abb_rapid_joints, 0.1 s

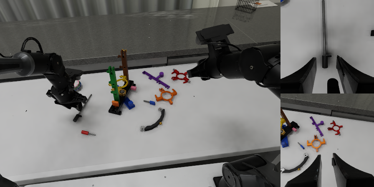R joints 9 49 -43 2 40 -4, 257 -238 238, 72 13 -69, 21 -98 4, 16. L joints -18 98 -61 -5 43 6, 326 188 64, 22 -9 -97, -36 -93 0, 36. Camera -172 -31 582, 72 -4 -70, -9 -99 -4
T_ROB_R: MoveAbsJ [8.5,48.6,-43.0,2.1,40.1,-4.1], vmax, fine, tool0;
T_ROB_R: g_MoveTo 15.9;
T_ROB_L: MoveAbsJ [-18.0,97.6,-61.2,-5.0,42.8,5.9], vmax, fine, tool0;
T_ROB_L: g_MoveTo 35.6;

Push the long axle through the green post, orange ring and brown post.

T_ROB_R: MoveAbsJ [8.3,49.3,-45.1,-0.1,43.9,-1.6], vmax, fine, tool0;
T_ROB_R: g_MoveTo 15.5;
T_ROB_L: MoveAbsJ [-17.5,99.5,-61.6,-4.3,48.2,4.8], vmax, fine, tool0;
T_ROB_L: g_MoveTo 36.5;
